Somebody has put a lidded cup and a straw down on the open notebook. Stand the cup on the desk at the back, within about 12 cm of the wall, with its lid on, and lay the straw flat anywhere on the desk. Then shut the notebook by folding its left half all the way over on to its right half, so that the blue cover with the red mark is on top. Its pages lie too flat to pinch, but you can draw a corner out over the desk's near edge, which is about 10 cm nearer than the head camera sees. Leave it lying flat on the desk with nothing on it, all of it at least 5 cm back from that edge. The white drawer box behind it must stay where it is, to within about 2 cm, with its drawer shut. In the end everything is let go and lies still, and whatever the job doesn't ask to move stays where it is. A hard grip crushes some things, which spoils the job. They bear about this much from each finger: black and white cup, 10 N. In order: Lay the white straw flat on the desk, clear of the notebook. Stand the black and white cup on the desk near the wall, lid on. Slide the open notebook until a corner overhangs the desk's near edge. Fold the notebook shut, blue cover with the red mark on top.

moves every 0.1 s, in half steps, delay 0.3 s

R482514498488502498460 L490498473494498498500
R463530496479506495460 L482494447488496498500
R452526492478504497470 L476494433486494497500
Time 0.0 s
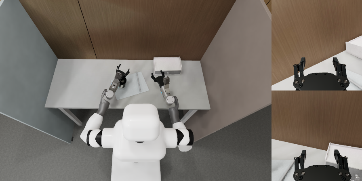C563 R544775430468493594595496532073e584786290 L480771440540492591589525463072e420781306

R454524493478504497489 L475492430486494497500
R460522495479504495500 L474494428484494497500
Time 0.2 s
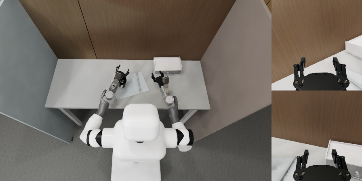C563 R542777430470499595595497530051e583787290 L479770437539494592590523463072e419781303

R470512496486502497500 L483496450490496499500
R472514497486504497500 L484512452490494499500
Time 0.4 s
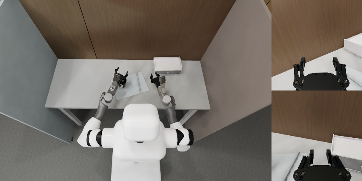C563 R537781429471508595596498529033e581787290 L476770430537499593591520464072e416781297

R465524497480506495500 L478526446484492497500
R456524493478504497500 L478534435479492495500
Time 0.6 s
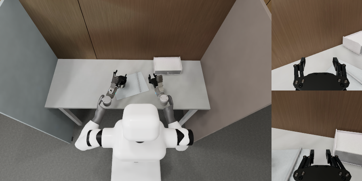C563 R534783429473515595596499528031e579788292 L474769424535503593592518465072e414780291

R472512497488502498500 L484522459486496497500
R473512497488502498500 L490536473488496498500
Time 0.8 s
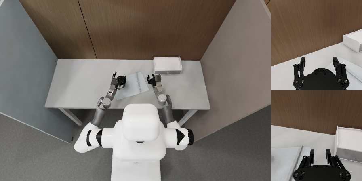C563 R531786429475522594597499526031e576788293 L472771419533506594593516466072e413780287

R468524495480504495500 L491558476484494497500
R457526496478504497500 L491574471480492495500
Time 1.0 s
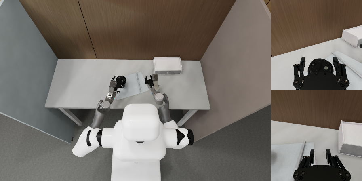C563 R527788428476529593597500525031e573789294 L470774414531512594594512468072e412779281

R471516499488504498500e486498523 L496550482488494498500
R473516497486504497500e489496526 L498552487488496498500
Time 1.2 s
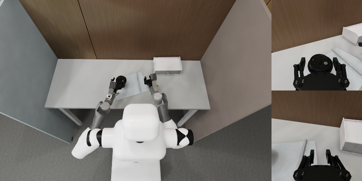C563 R525790428478534591597500523031e570789296 L469777412530516594594510469072e412779279

R472524497483502494500 L498558489486496497500
R465518497484502497500 L497564490486494497500
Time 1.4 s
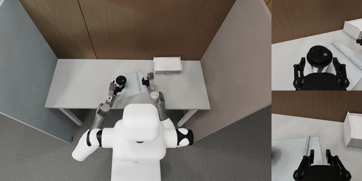C563 R521792427480541589598501522031e566789298 L468784409527521594595507471072e413779276

R473516497486502497500 L498552493491496497500
R480510497490502499500e495496521 L500534494494498498500
